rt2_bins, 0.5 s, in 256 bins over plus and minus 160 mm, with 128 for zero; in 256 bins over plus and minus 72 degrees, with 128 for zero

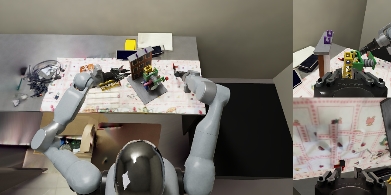R 751 -255 62, 70 21 -69, -5 97 24, 32. L 636 78 247, 45 -80 -41, -86 -51 5, 24. Camera -1 -19 1221, 43 -1 -90, -2 -100 0

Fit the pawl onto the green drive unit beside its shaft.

0 138 124 120 117 127 128 171 128 128 128 128 128 128 194
